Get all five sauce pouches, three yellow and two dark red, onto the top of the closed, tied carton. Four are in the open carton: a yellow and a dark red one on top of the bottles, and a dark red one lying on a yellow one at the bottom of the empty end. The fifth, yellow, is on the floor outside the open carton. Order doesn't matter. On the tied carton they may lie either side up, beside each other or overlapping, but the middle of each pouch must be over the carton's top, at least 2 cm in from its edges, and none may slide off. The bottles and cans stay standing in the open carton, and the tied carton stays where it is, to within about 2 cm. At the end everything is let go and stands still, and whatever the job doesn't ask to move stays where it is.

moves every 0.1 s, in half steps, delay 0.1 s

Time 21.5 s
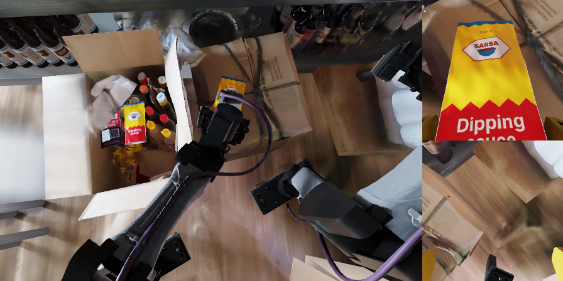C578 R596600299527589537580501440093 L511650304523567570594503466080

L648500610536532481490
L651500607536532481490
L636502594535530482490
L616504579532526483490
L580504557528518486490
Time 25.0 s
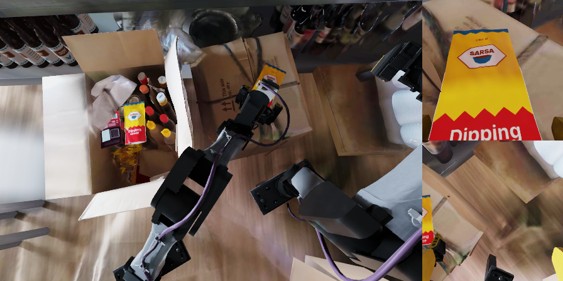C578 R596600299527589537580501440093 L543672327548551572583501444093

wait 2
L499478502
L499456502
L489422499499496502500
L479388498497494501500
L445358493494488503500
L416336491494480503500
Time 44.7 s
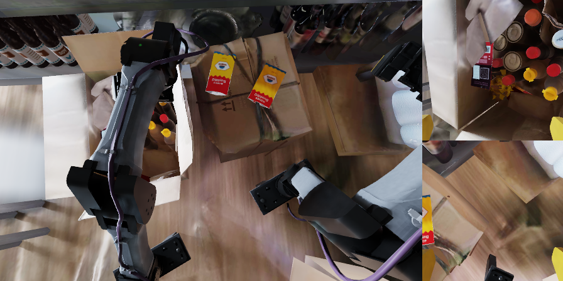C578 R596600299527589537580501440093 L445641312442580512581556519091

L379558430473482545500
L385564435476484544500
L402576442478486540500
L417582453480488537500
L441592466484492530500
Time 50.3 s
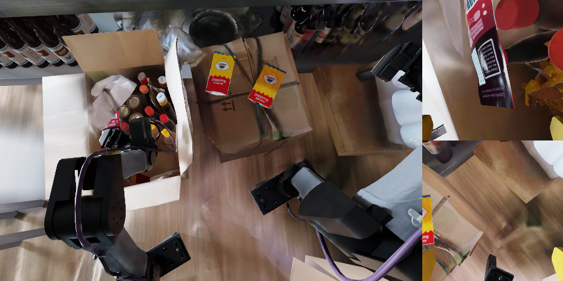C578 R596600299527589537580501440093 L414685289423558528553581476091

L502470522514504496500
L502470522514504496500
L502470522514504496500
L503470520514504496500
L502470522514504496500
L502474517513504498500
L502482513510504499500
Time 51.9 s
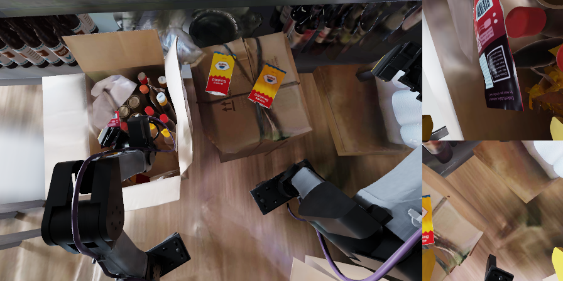C578 R596600299527589537580501440093 L414683291424558531554582479091

L502494505
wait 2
L493502508
L488508514
L475516521
L467524528
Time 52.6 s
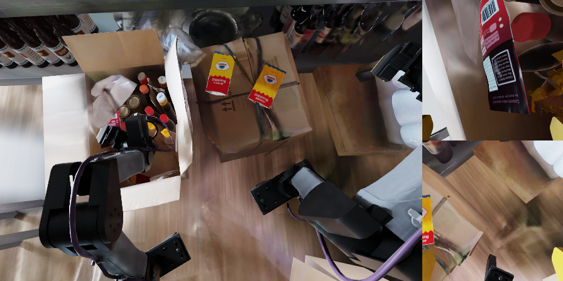C578 R596600299527589537580501440093 L414682292425558532554582480091

L468530530
L474538527
L482538520
L486536517
L489530517
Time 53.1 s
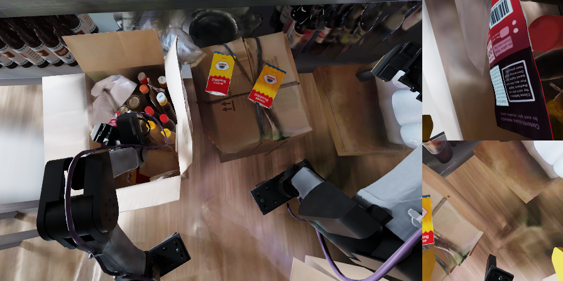C578 R596600299527589537580501440093 L408684295425557532554582482091

L492528514
L495526513
L496526512
L500520509497502501493
L502514505497500501493
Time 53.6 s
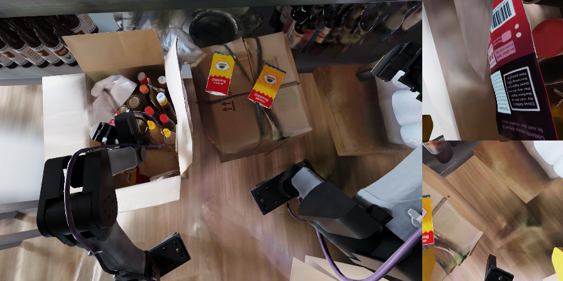C578 R596600299527589537580501440093 L407684296425557533554582481090

L504506505497500501486
L507498504498500499486
L509492505498500499486
L510486503497500501486
L509486505498500499486
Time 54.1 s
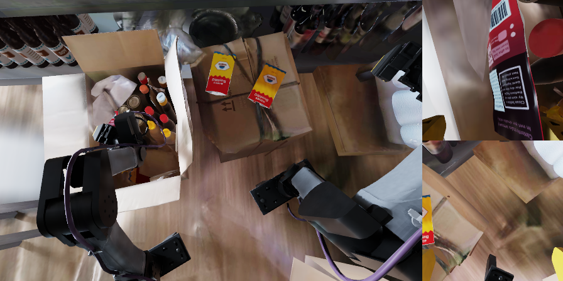C578 R596600299527589537580501440093 L407684296425557533554582481067

L506488506500500500486
L507494504500500500486
L507498504500500500486
L507498504500500500486
L507498504500500500486
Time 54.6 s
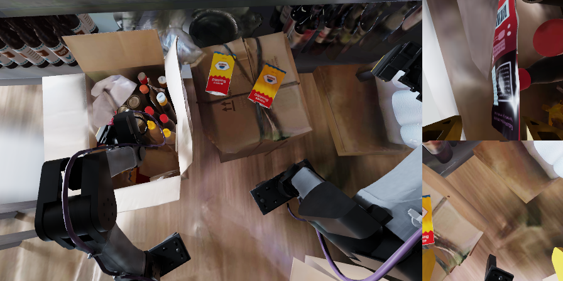C578 R596600299527589537580501440093 L407683296425557533554582481040

L507498504500500500486
L507498504500500500486
L507498504500500500486
L505498503500500500488
L504496505500500500490
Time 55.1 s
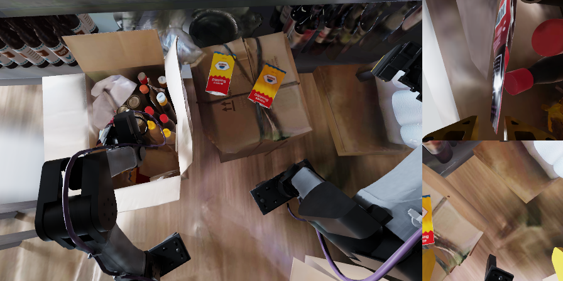C578 R596600299527589537580501440093 L407683296425558533554582480014

L501496503500498500493
L500496504500498500495
L500494504
L500494504
L500494504
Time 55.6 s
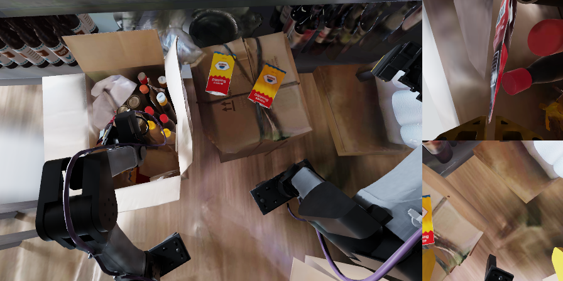C578 R596600299527589537580501440093 L407683296425558532555581480003

L500494504
L502486505
L503478504
L508458502
L512440502
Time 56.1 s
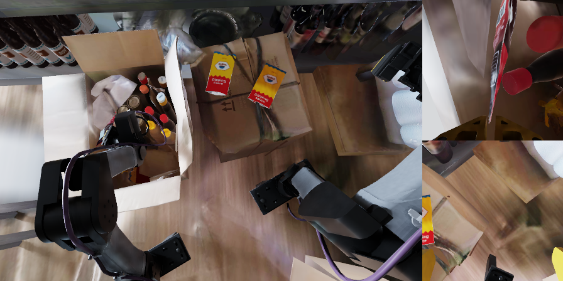C578 R596600299527589537580501440093 L408683295426559531555581478003

L511446506507500504499
L506462506507498504499
L499486502505496503499
L494498494
L492496498
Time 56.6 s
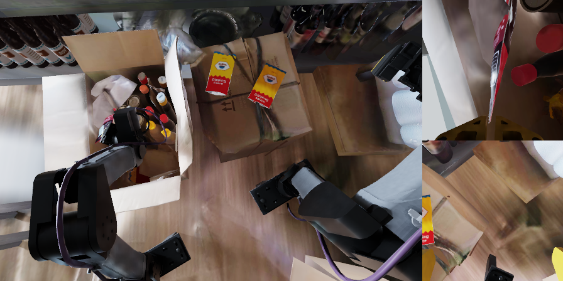C578 R596600299527589537580501440093 L410676296426559533555581479003

L493494501504496505499
L493494501504496505499
L493494501504496505499
L493494501504496505499
L493494501504496505499
L493494501504496505499
L493494501504496505499
L493494501504496505499
L495494502
L496496503
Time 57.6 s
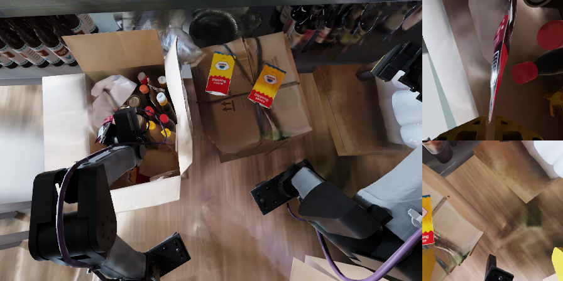C578 R596600299527589537580501440093 L410676295425559532555581479003

L496498503
L498498504
hold
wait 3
L504480502
L509458500
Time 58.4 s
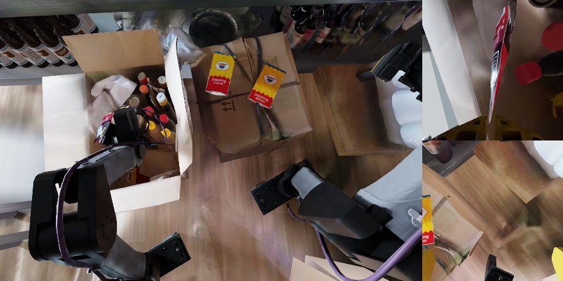C578 R596600299527589537580501440093 L409675295425557532554582480003

L521424500500502500499
L530392498
L548368508500512500499
L559362516497518501499
L573368521495524502499
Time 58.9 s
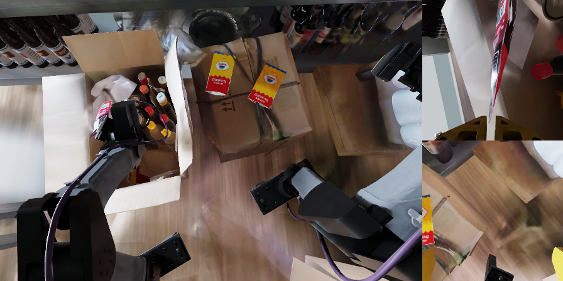C578 R596600299527589537580501440093 L415659297425556537553583482003

L579378522490530501499
L583384522486534504499
L583386522486538504499
L588386527486540504499
L593386530488542505499
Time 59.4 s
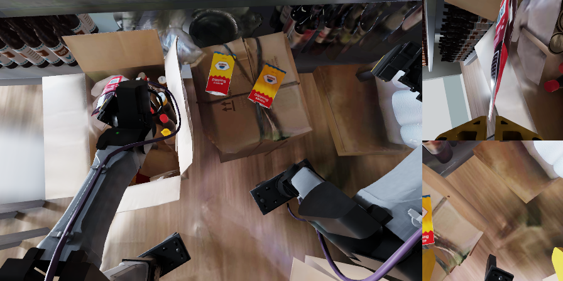C578 R596600299527589537580501440093 L430635305432552551547585476003

L604394536489544503499
L612402538489548503499
L620416542489548503499
L626430545490548506499
L632456554489548508499
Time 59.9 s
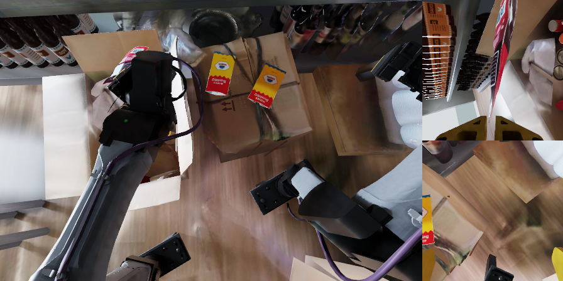C578 R596600299527589537580501440093 L450612313445549568538587468003

L640484560488548509499
L645514565485546510499
L646524566487546511499
L647530568492546511499
L646530570498548512499
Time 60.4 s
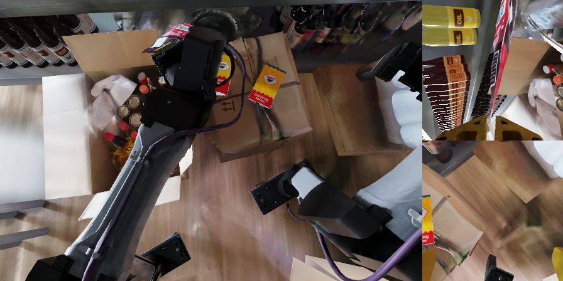C578 R596600299527589537580501440093 L476607324460546579524589460003

L649534574503550511499
L650536579509552509499
L650544579514554508499
L650550579517556507499
L648558576521558507499
